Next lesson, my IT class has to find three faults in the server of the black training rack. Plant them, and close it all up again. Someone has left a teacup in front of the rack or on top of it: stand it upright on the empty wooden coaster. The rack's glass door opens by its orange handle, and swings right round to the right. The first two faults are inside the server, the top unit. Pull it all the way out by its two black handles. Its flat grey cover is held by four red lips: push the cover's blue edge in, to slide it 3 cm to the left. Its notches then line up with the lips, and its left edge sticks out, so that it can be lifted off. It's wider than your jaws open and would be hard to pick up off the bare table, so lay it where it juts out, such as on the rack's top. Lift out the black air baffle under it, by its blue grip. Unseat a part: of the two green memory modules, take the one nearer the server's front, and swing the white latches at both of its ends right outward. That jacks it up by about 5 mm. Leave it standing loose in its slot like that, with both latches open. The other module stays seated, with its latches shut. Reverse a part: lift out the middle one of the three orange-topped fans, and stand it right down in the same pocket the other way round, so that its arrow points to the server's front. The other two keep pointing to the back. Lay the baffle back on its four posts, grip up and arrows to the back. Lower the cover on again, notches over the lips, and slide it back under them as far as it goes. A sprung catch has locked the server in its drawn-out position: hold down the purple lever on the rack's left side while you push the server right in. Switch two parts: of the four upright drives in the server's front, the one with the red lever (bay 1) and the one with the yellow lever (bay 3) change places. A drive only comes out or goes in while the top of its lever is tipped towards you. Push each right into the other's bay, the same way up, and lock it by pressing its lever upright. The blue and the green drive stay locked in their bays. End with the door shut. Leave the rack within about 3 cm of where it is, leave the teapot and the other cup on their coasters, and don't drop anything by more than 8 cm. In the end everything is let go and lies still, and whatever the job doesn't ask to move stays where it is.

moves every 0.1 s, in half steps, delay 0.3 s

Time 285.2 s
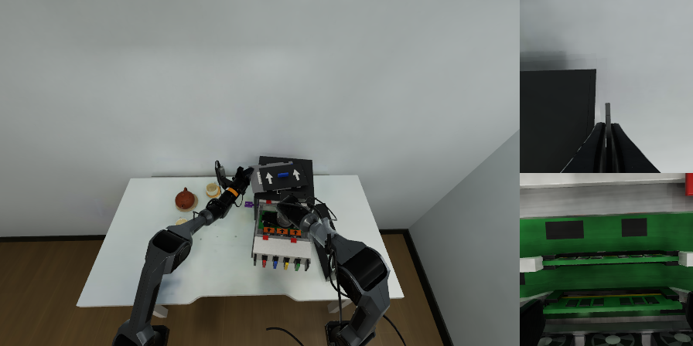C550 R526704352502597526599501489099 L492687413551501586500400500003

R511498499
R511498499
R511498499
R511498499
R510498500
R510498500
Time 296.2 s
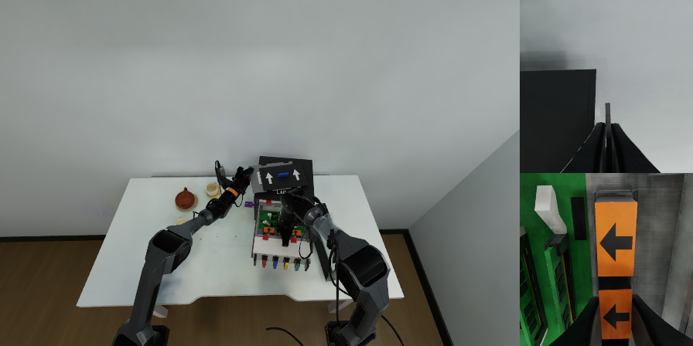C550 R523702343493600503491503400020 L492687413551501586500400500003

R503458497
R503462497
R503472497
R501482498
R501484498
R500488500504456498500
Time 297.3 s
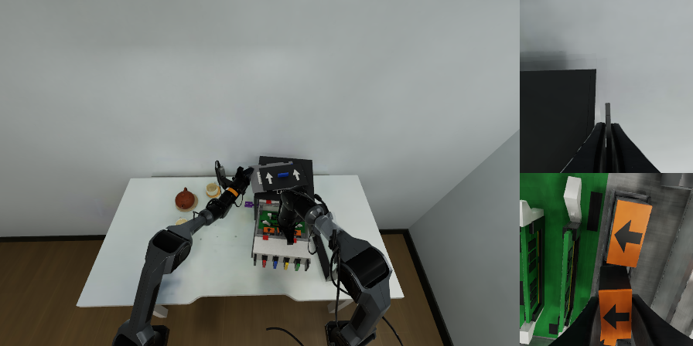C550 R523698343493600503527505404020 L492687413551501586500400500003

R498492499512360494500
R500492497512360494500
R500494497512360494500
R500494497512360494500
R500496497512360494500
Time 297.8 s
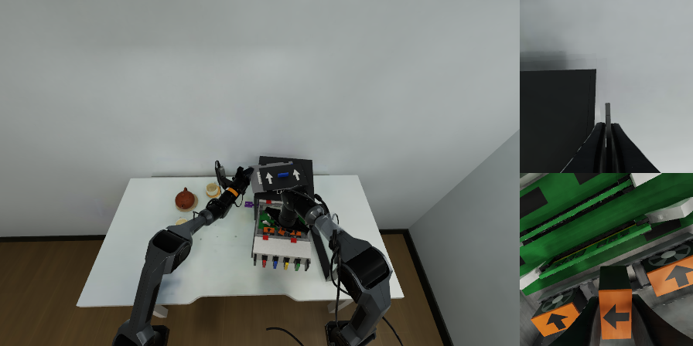C550 R524698343493600503594508467020 L492687413551501586500400500003

R500496497512360494500
R500496497512360494500
R500496497512360494500
R500496497512360494500
R501496496512360494500
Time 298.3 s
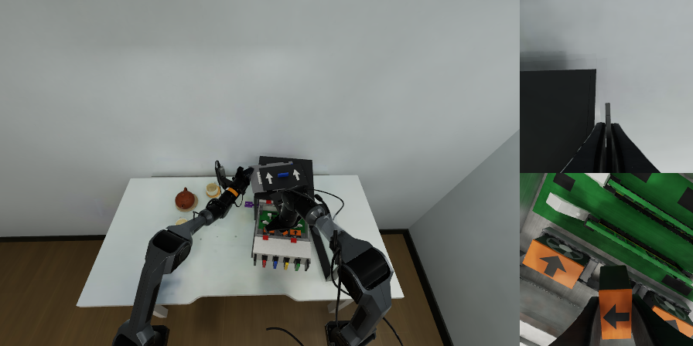C550 R525698344493600503580504560020 L492687413551501586500400500003

R503496497508404496500
R501496496504448498500
R500496497503484500500
R500496497
R500496497
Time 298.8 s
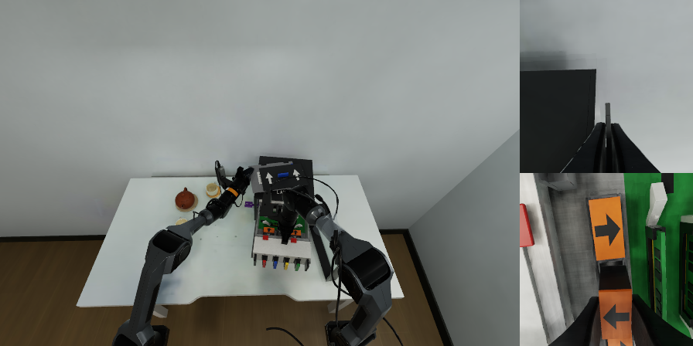C550 R525698344493600503514498599020 L492687413551501586500400500003

R500496497
R498496499
R500494500
R500494500
R498496499
R500496500
R500494500
R498494499
R499500502502496494500
R497506503503496487500
R497506503502498488500
R495504503502498491500
R496506502
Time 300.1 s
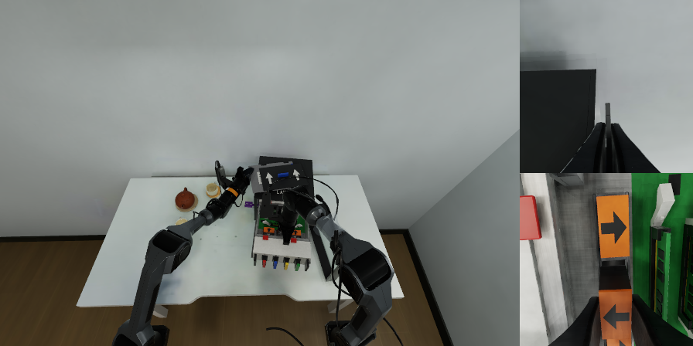C550 R525698344494600504512497599020 L492687413551501586500400500003

R496508502
R496512502
R497516500
R497520500
R496522502
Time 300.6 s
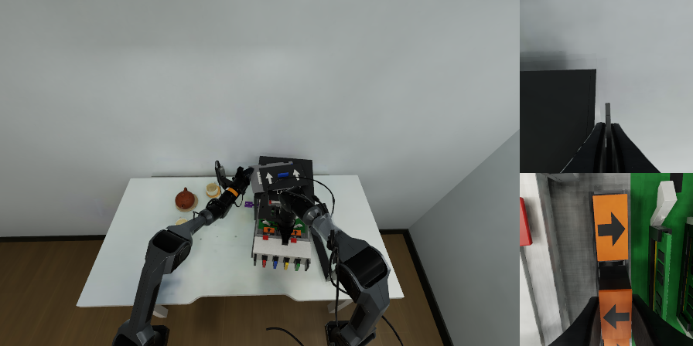C550 R525699344497600503513497599020 L492687413551501586500400500003

R496518502
R499512502
R499508502
R499506502
R499506502
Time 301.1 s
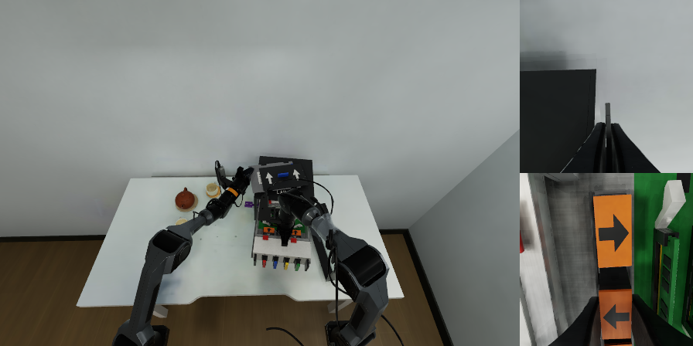C550 R525702344497600503512497599020 L492687413551501586500400500003

R499506502
R499506502
R499504502
R499504502
hold
R499504502
R499504502
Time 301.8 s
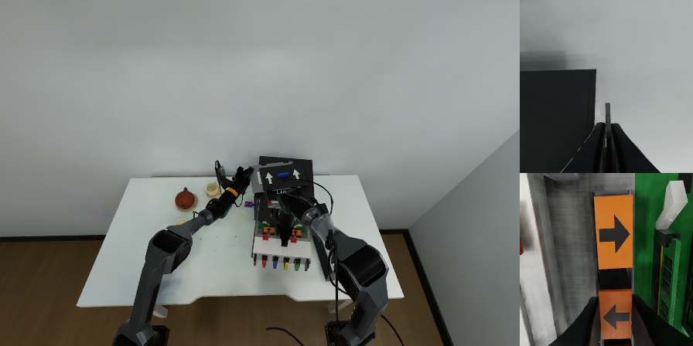C550 R525702344498600504512497599020 L492687413551501586500400500003

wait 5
R500502500500500500514
R499502502500500500506
hold
R500492497
R501490496
R501488496
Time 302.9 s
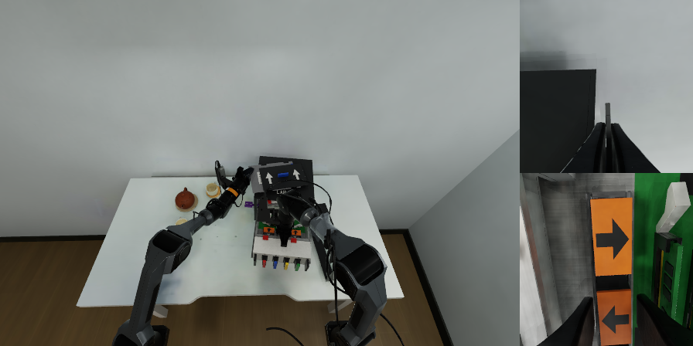C550 R524704345498600504511497599026 L492687413551501586500400500003

R501488496
R501472496
R502458494
R503432500512500507500
R502412504521500512500
R503424503516538515500
R503452500506574515500
R501474498499602517500
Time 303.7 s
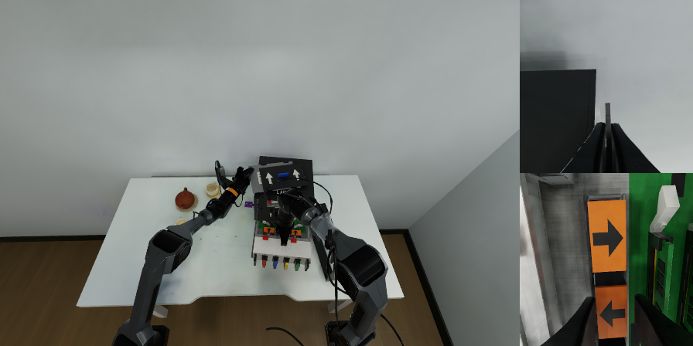C550 R524698346496600508512492599026 L492687413551501586500400500003

R501480498496612517500
R503480497495614519500
R501480496495614519500
R501480496495614519500
R501480496495616519500
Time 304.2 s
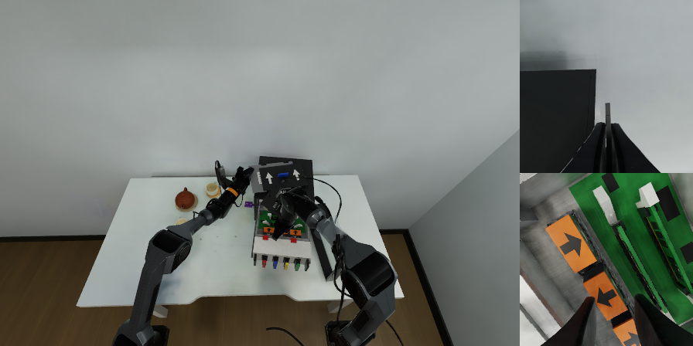C550 R524695346494599512568495573026 L492687413551501586500400500003

R500468490510584513500
R501456483526554503500
R500458487524524499500
R502468494516510500500
R504478498507504501500
